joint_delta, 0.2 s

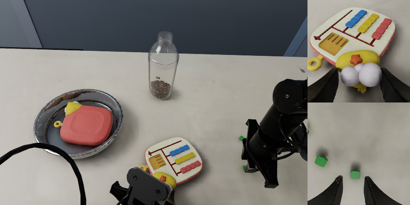R joints 15 99 -45 5 46 99, 251 -249 30, 2 1 -100, -100 3 -2, 25. L joints -81 119 -35 -65 -48 12, 179 -24 27, 73 -41 -55, -48 -87 1, 53. Camera 0 7 509, 68 -2 -73, 3 -100 4

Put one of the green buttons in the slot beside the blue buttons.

R500508499501500500501 L500500500500500500460
